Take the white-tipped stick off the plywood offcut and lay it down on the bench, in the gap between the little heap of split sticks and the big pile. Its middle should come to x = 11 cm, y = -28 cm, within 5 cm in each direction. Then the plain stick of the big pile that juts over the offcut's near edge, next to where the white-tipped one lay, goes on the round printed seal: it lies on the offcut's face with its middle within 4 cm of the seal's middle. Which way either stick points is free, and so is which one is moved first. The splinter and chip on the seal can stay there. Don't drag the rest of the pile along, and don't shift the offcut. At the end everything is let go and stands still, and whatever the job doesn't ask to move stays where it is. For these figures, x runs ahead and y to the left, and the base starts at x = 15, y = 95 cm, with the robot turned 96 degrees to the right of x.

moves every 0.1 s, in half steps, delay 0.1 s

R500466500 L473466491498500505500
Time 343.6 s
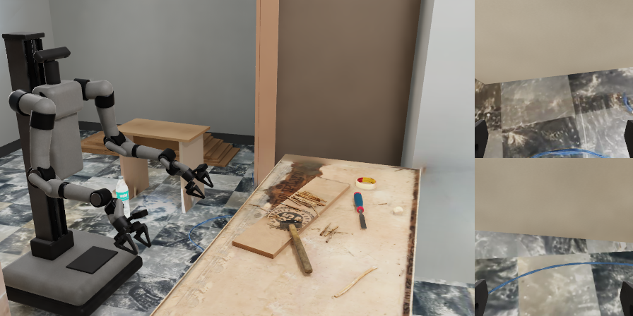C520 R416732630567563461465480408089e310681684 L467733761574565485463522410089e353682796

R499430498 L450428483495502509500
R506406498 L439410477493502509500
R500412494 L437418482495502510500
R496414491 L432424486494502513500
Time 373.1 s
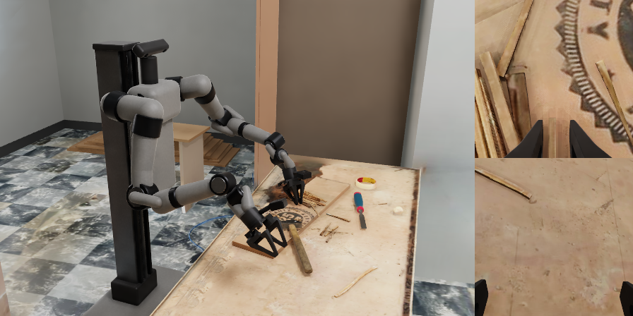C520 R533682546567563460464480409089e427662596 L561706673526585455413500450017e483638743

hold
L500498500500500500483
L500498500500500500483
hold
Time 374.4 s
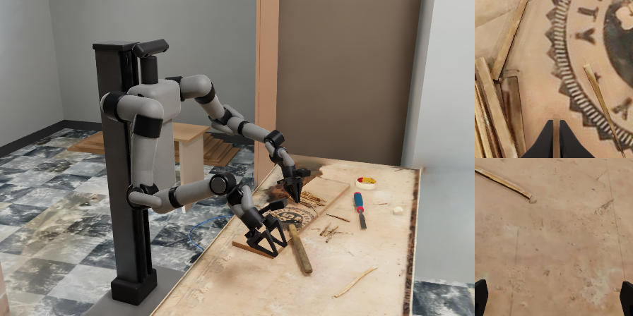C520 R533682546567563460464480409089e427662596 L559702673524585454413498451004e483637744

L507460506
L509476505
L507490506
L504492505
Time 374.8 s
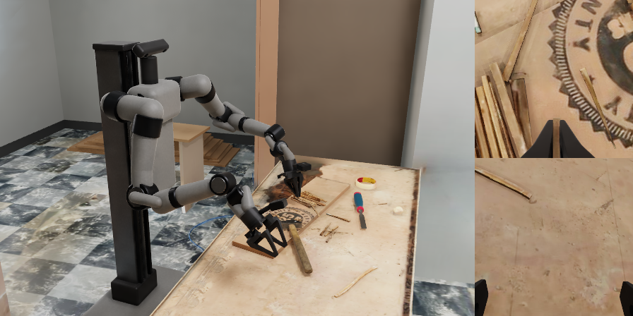C520 R533682546567563460464480409089e427662596 L560698673525585454413499451004e483635745

L504492505
L504492505
L506490504
L505492502
L504494500
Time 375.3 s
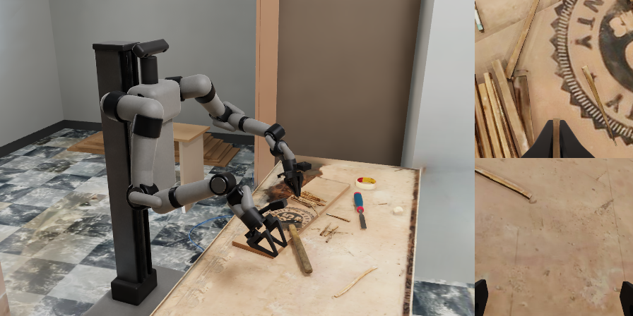C520 R533682546567563460464480409089e427662596 L560698673525586454413499450004e483635745

L502496499
hold
hold
L496498478500486500497
L491498456500472500497
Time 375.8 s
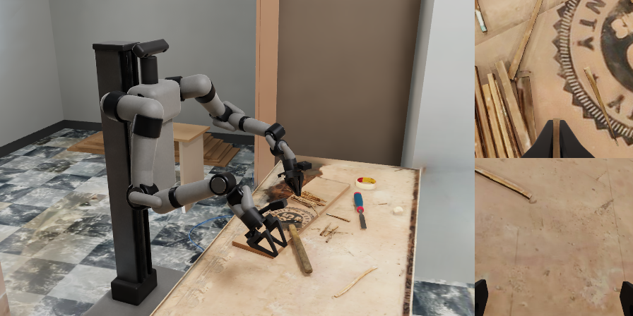C520 R533682546567563460464480409089e427662596 L561697674528586458416501446004e483638742

L483498429494468502497
L477508432495468504497
L479508435497468503497
L482504432494468502497
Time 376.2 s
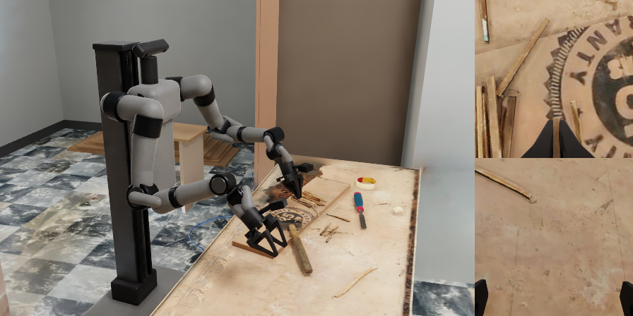C520 R533682546567563460464480409089e427662596 L559696663538586466431502428004e481650729

L482504432494468502497
L481508436494468502497
L487508460497480503497e464540413
L488522475499486503497e465528432
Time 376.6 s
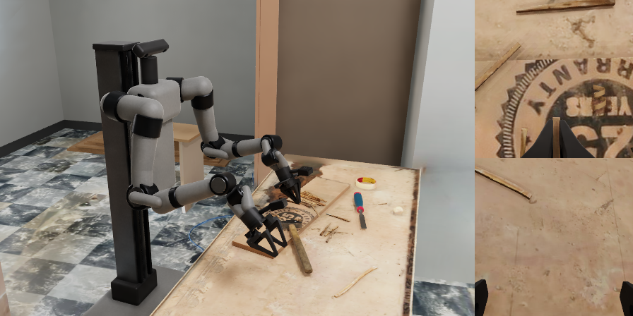C520 R533682546567563460464480409089e427662596 L557696651544585472446501416004e475661711

L492526480499486503497
L486528471497488503497
L494520479498490501497
L495520487e478510470
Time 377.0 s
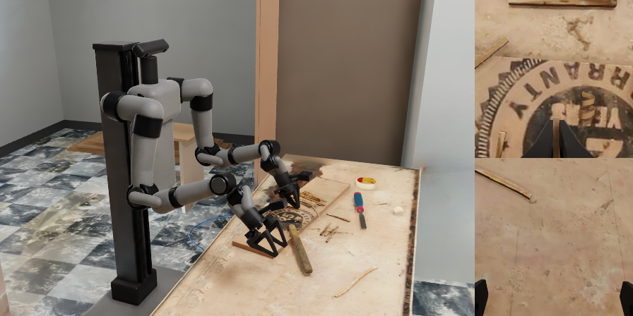C520 R533682546567563460464480409089e427662596 L557699648546585475453500412004e471665702

L495522493e478508476
L490524491
L493520492
L495518493
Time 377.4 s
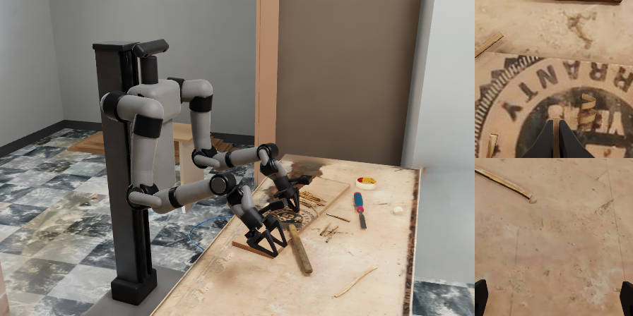C520 R533682546567563460464480409089e427662596 L557702648547585476454500411004e468666699

L493522494
L493518494e485504484
L493512494e485504484
L490506491
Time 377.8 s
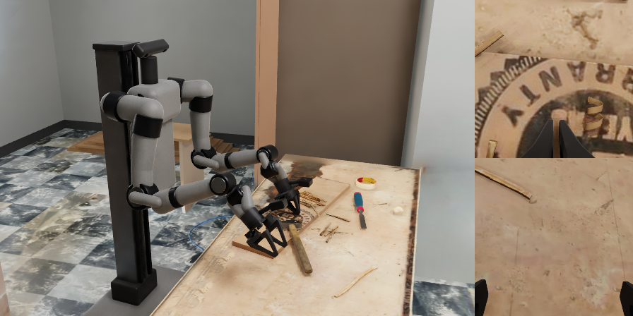C520 R533682546567563460464480409089e427662596 L557705649547585477455501411004e467666698

L493500492
L493502492
L493504492
L493502494
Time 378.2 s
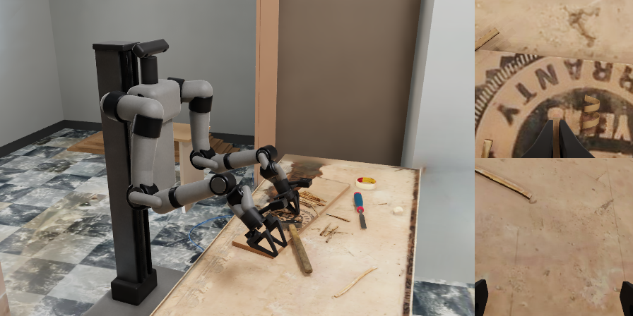C520 R533682546567563460464480409089e427662596 L556705648546585476454500411004e467667697

L497500497
hold
hold
hold
L499500498500500500515
